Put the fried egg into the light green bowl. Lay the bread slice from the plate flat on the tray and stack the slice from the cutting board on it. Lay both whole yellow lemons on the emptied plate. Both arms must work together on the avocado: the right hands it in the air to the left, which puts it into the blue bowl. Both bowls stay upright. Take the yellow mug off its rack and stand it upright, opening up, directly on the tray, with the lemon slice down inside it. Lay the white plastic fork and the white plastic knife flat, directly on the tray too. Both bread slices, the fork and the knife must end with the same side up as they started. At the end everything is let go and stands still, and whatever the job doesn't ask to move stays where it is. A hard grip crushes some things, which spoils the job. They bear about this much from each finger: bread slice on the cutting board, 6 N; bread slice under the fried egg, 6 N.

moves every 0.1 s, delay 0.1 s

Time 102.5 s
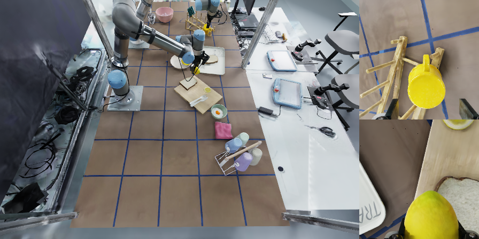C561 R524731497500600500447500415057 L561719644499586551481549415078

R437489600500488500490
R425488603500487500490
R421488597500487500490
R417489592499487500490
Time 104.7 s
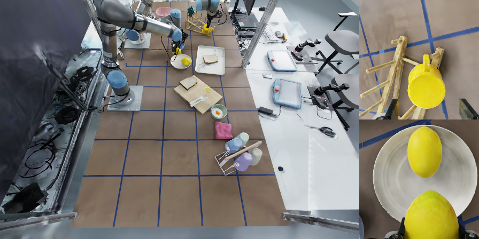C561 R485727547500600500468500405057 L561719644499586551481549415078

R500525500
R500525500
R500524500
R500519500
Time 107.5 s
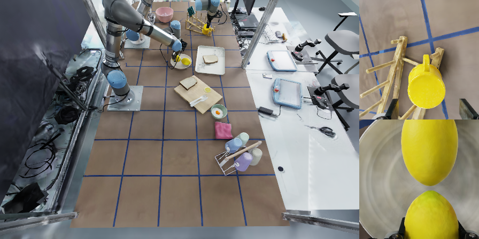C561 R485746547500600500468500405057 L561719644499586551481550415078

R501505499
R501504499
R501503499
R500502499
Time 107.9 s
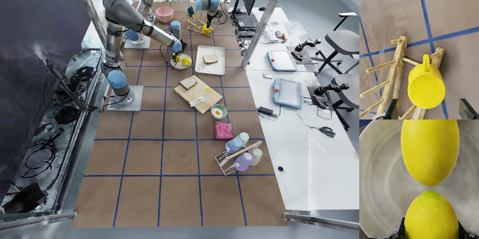C561 R485747547500600500468500405057 L561719644499586551481550415078

hold
hold
hold
hold
R501499500500500500518
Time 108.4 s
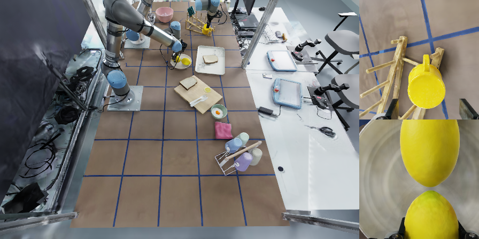C561 R485747547500600500468500405057 L561719644499586551481550415078

R501498500500500500518
R501492500500500500518
R500486500500500500518
R501480500500500500513
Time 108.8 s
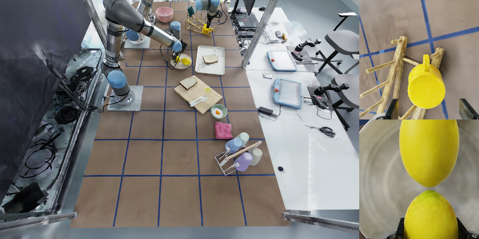C561 R485747547500600500468500405068 L561719644499586551481550415078

R501476501
R501474501
R501473501
R501473501
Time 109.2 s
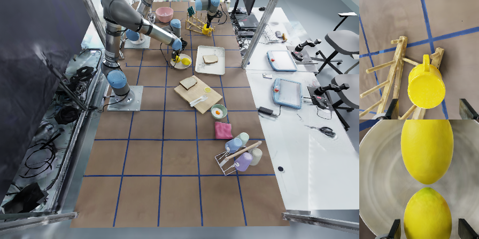C561 R485743547499600500468500405075 L561719644499586551481550415078

R501472501
R501477501
R501483501
R501489501
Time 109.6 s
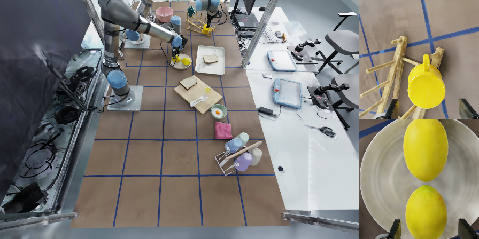C561 R485738547499600500468499405075 L561719644499586551481550415078

R501493501
R501495501
R500496501
R500498501
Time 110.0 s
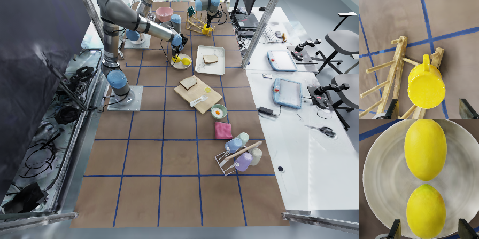C561 R485735547499600500468500405075 L561719644499586551481550415078

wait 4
R500501499
R502501495500498500500
R506501489500496500500
R510501480500493500500
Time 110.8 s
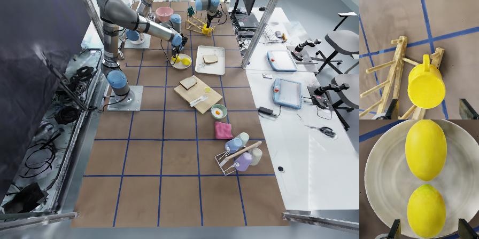C561 R485735547500600500468500405075 L561719644499586551481550415078

R514501471500490500500
R517501463500487500500
R520501455500484500500
R521501448500482500500
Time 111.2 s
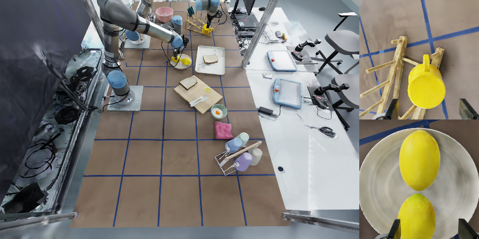C561 R488735541500600500476500403075 L561719644499586551481550415078

R522501441500480500500
R522501435500478501500
R521501431500477501500
R520502427500475501500
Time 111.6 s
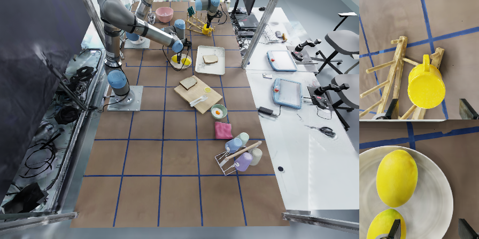C561 R494735528500600500492500400075 L561719644499586551481550415078

R518502425500474500500
R515502423500473500500
R512503422500473500500
R509503422500473500500
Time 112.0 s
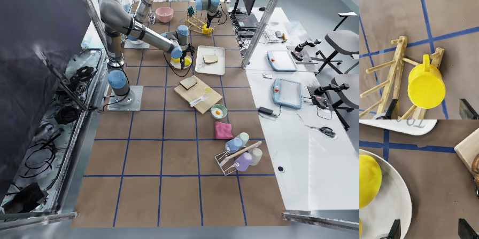C561 R499735510499600500513500401075 L561719644499586551481550415078

R506503424500473500500
R503503426500474500500
R500503429500475500500
R498504433500476500500
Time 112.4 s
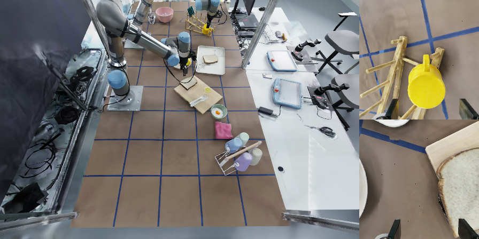C561 R501735492500600500535500406075 L561719644499586551481550415078

R496504438500477500500
R494504444500479500500
R493504450500480500500
R493503456500483500500
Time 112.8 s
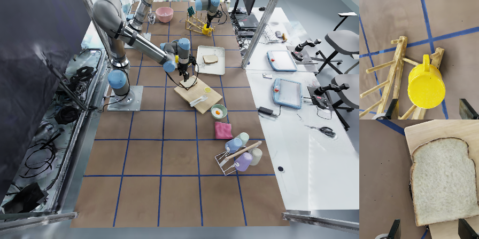C561 R501736477500600500552500415075 L561719644499586551481550415078

R493503463500485500500
R494503471500489500500
R495502479500492500500
R496502486500495500500
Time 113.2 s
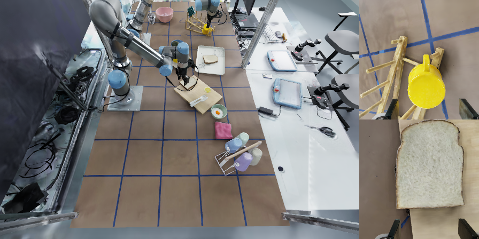C561 R500737468500600500562500421075 L561719644499586551481550415078

R498501492500497500500
R498501495
R499501498
R499501499
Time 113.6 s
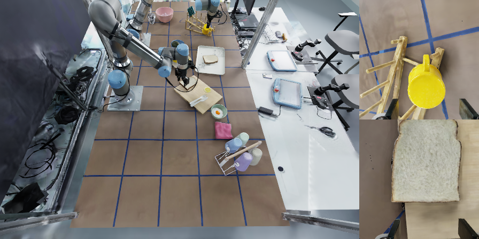C561 R499737465500600500565500424075 L561719644499586551481550415078

hold
hold
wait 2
R499507499500500500462
R499513498500500500462
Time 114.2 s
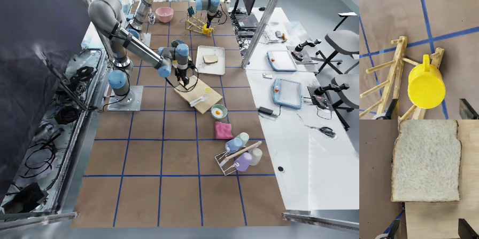C561 R499737465500600500565500424075 L561719644499586551481550415078

R500518498500500500462
R499522498
R500519498500500500478
R500519499500500500493
